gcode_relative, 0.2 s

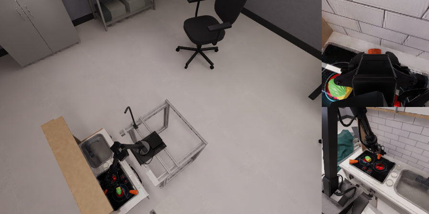R 360 66 47, 64 24 -73, 34 -94 0, 45. Camera 106 360 1350, -29 -40 -87, -80 59 0

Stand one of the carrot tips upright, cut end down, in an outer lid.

G91 G1 X-1.3 Y-0.5 Z-9.5 A0.0 B0.0 C0.0 S44.7
